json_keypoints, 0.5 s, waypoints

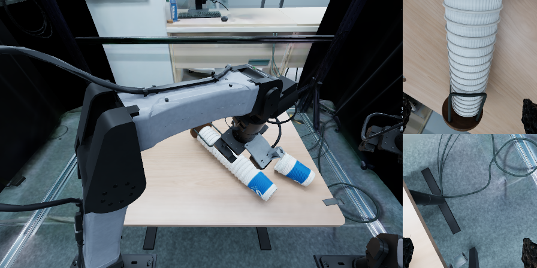R 261 -430 154, 41 -19 -89, -47 -88 -3, 93. L 287 -15 163, 38 1 -92, -63 74 -25, 94. Camera -52 85 547, 70 1 -71, 0 -100 -1
{"right": {"points": [212.0, -407.2, 261.2, 287.6, -380.2, 155.6, 234.0, -479.7, 152.3]}, "left": {"points": [241.0, -16.7, 274.1, 251.0, 26.8, 149.0, 322.6, -57.3, 177.4]}}

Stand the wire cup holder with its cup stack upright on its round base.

{"right": {"points": [210.7, -423.9, 256.2, 287.8, -400.3, 150.6, 234.4, -501.0, 150.7]}, "left": {"points": [242.2, -18.5, 274.8, 254.6, 27.6, 150.8, 324.7, -58.0, 178.4]}}
